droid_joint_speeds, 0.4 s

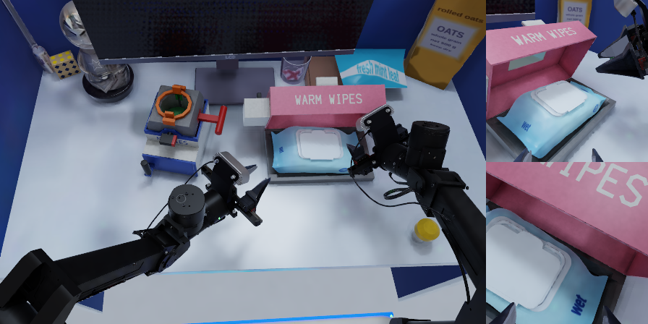R joints -6 84 53 -8 -24 -25, 422 -286 136, 74 31 -60, 44 -89 9, 58. L joints -41 97 43 47 10 -7, 333 -47 165, 59 -79 -13, -78 -61 15, 41. Camera 7 20 851, 46 -5 -89, -6 -100 2

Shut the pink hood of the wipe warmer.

[0.56, 0.18, 0.75, -0.69, 0.92, 0.80, 0.20, -0.09, -0.31, -0.36, 0.62, -0.12, -0.34, 0.52]
